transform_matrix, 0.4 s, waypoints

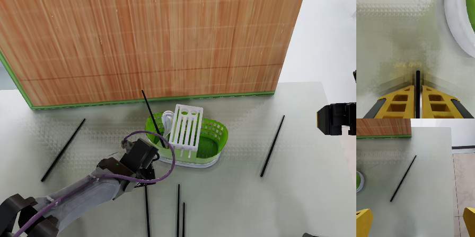R 275 -358 315, 49 -2 -87, -1 -100 1, 93. L 255 120 13, 27 -13 -95, 6 -99 15, 4. Camera 32 22 849, 44 -2 -90, -5 -100 -1
right matrix: 0.873 -0.014 0.488 0.275 -0.006 -1.000 -0.018 -0.358 0.488 0.013 -0.873 0.315; gripper: 0.093
left matrix: 0.960 0.060 0.273 0.255 0.098 -0.987 -0.129 0.120 0.262 0.150 -0.953 0.013; gripper: 0.004

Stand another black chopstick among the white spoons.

left matrix: 0.942 0.051 0.332 0.250 0.099 -0.987 -0.129 0.134 0.321 0.154 -0.935 0.053; gripper: 0.000
